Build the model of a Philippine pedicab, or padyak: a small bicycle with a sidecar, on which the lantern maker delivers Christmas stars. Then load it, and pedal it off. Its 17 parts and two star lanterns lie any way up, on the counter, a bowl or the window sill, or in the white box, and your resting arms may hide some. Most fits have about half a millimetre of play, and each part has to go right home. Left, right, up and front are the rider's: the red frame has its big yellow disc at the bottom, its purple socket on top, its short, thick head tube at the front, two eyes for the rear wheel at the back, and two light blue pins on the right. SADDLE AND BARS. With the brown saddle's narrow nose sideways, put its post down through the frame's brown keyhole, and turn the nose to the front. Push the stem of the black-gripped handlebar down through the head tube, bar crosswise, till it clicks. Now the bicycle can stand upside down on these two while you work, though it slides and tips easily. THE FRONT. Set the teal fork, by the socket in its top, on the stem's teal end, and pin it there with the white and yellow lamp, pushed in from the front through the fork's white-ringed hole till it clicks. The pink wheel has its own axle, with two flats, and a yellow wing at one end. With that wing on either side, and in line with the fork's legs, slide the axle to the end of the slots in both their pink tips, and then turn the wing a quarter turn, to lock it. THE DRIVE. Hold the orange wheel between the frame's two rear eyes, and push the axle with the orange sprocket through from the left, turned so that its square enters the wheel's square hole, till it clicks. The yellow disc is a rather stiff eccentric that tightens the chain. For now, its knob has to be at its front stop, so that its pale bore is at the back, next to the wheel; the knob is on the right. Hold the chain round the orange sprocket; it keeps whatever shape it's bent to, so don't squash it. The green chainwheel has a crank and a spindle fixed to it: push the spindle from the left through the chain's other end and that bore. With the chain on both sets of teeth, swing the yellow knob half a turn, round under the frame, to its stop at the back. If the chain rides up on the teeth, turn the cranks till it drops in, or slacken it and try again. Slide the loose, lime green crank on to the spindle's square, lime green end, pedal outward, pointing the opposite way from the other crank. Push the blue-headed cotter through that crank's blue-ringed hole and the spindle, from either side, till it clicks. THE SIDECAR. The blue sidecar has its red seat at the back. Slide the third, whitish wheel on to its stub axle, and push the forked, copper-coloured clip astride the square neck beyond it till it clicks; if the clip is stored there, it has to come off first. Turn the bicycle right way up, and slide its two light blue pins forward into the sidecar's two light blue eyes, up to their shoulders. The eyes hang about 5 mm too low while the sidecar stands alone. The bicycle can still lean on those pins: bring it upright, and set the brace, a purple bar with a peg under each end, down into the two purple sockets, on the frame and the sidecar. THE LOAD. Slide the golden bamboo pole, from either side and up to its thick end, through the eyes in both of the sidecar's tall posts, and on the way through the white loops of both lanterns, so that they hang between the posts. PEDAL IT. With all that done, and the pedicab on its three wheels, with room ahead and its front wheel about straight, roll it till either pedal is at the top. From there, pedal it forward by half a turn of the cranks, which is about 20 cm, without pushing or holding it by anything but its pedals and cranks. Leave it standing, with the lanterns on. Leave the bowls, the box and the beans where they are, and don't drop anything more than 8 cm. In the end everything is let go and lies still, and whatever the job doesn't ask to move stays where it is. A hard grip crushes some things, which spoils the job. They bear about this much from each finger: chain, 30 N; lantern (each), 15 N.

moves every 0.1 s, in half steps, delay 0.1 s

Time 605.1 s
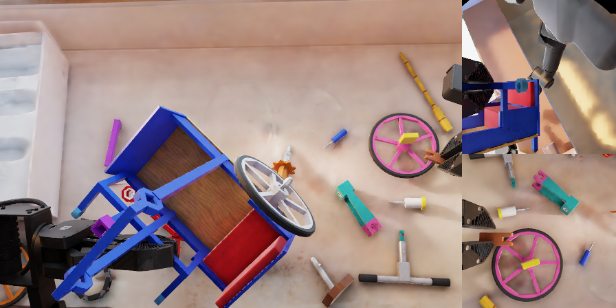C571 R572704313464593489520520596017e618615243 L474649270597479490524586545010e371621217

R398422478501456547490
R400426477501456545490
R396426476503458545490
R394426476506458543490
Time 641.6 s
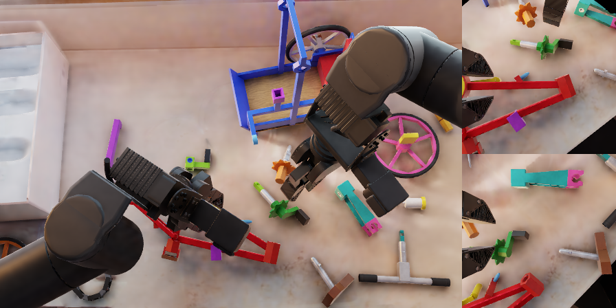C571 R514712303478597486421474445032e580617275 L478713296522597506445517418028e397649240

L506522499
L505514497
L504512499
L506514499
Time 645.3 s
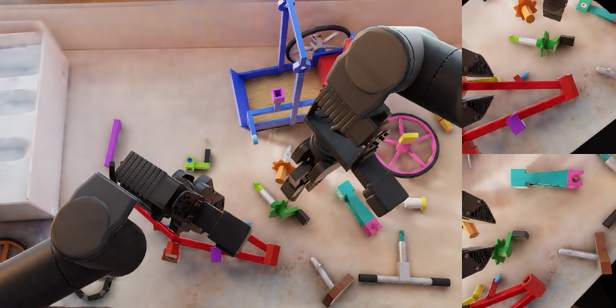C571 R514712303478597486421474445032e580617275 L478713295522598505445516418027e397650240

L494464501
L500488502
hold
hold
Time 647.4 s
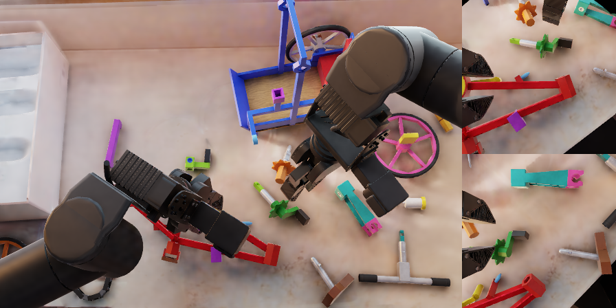C571 R514712303478597486421474445032e580617275 L478712295522597506445517418027e396649241

L509524497
L507514497
L504510499
L506512499
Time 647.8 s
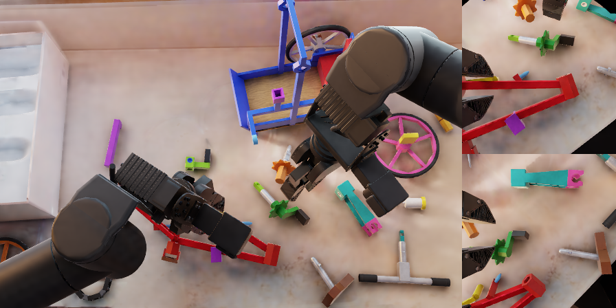C571 R514712303478597486421474445032e580617275 L478716295522597506445517418027e397650240

L506516499
L507516497
L506514499
L506510499
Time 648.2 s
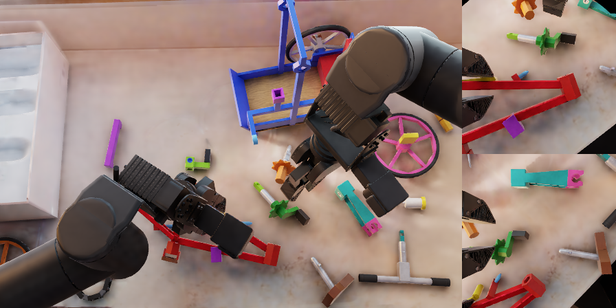C571 R514712303478597486421474445032e580617275 L479719295521597506446517418027e398650240

L504504499500500500473
L502500498500500500473
L503502494498500500482
L503502494498500500483
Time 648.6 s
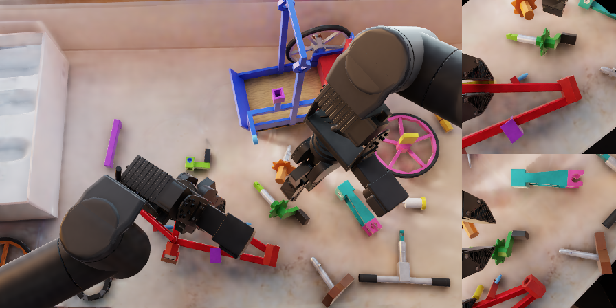C571 R514712303478597486421474445032e580617275 L479719296521597506446517418017e398651240

L503502494498500500483
L503502494498500500483
L503502496
hold
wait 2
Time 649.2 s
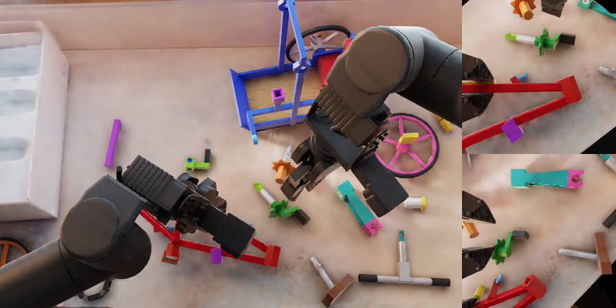C571 R514712303478597486421474445032e580617275 L479719296522597506446517418017e398651240

L498502498500500500520
L498500498500500500520
L500500500500500500517
L499496506502500500507
L499496506
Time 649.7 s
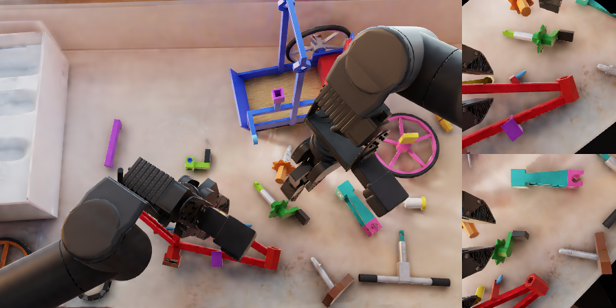C571 R514712303478597486421474445032e580617275 L480720294522598505445516418035e398651240

L499498506
L499498504
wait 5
L494474499
L490450497
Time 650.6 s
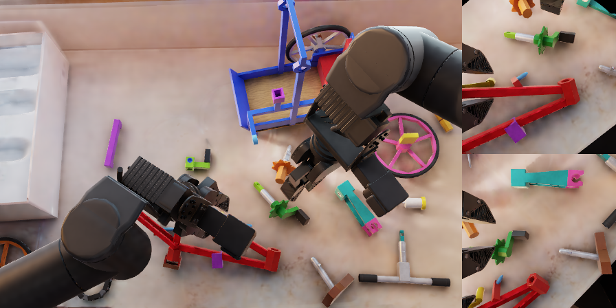C571 R514712303478597486421474445032e580617275 L479718295521598505445516418036e397650241

L488440498
L488440496
L494464499
L500490500
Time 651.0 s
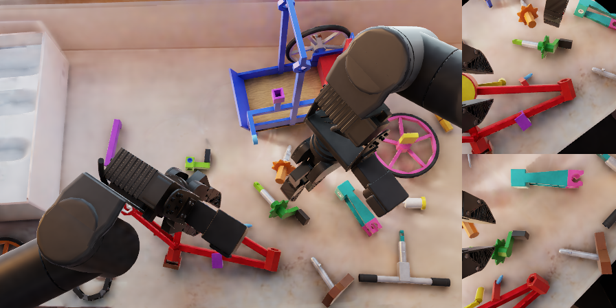C571 R514712303478597486421474445032e580617275 L477708294521598506445517418036e395647241

hold
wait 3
L485510467509482495496
L469518439518466491500
L464526407516462488500
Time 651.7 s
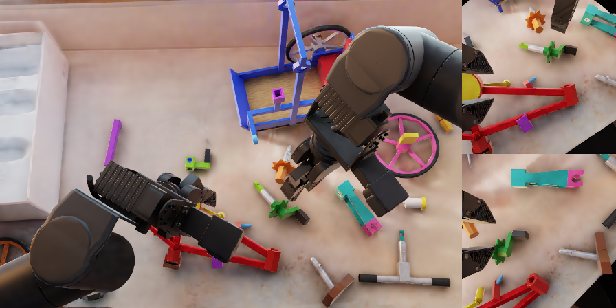C571 R514712303478597486421474445032e580617275 L474708293523596515454524414034e392647235

L462528403518460487500
L482540433509476491500
L500552462499490496500
L503530494
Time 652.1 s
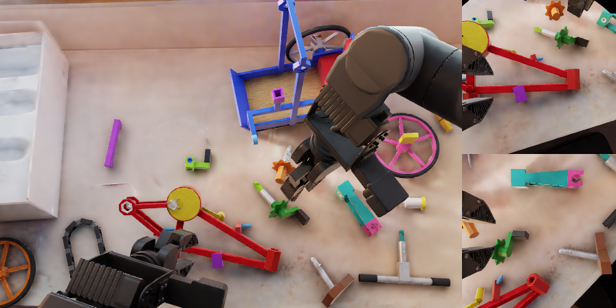C571 R514712303478597486421474445032e580617275 L469714279525592531476537410032e385646217

L501512496
hold
hold
L505512505
L509520507
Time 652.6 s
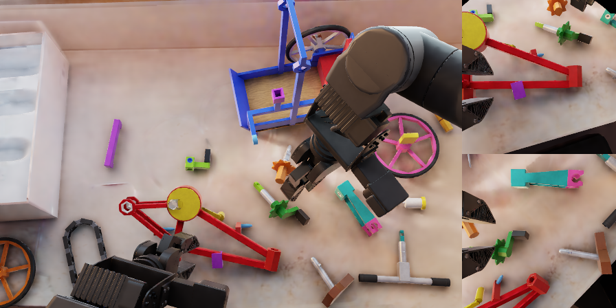C571 R514712303478597486421474445032e580617275 L469717279525592531478536410032e386648216

L507520507
L506512503
L504510503
L505512505
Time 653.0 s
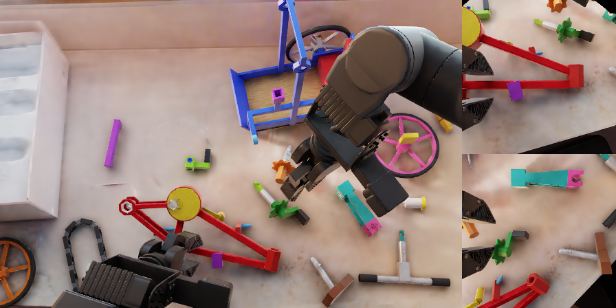C571 R514712303478597486421474445032e580617275 L470720280525592531478536409032e388649216

L505514505
L505514505
L505514505
L504508503
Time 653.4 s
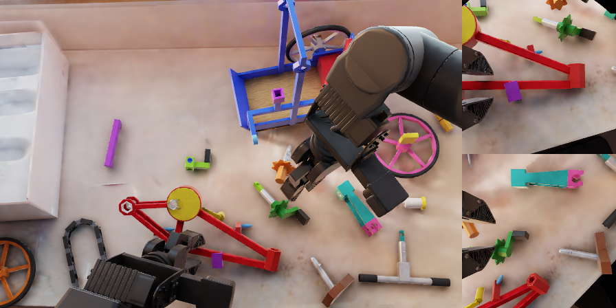C571 R514712303478597486421474445032e580617275 L471723281525592531478536409032e389650216

L502502502502502500467
L502500500502502500467
L500502500500500500478
L498502500500500500489
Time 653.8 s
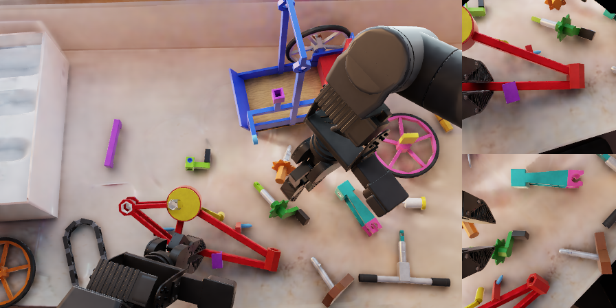C571 R514712303478597486421474445032e580617275 L471723281525592532477537410012e389651216

L498502500500500500488
L498502500500500500488
hold
hold
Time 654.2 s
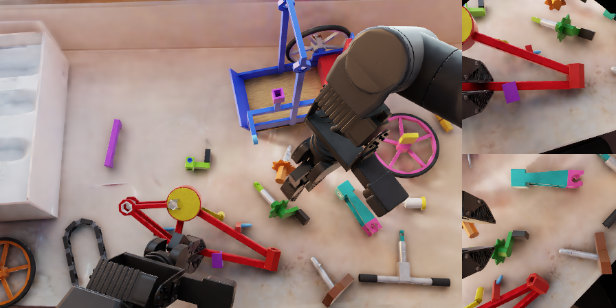C571 R514712303478597486421474445032e582618275 L471723281525591532478537410012e389651216

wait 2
R511498479489520494500
R522498459477542488500
R542506448470558483500
R548506437464562482500
R549504429462564482500
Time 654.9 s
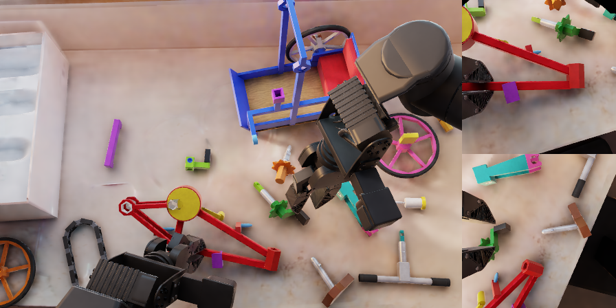C571 R518710295479595476406474479032e588618271 L471723281525591532478537410012e389651216

R545504428462566482500
R544502424462566482500
R544500426462566482500
R542498425462566482500
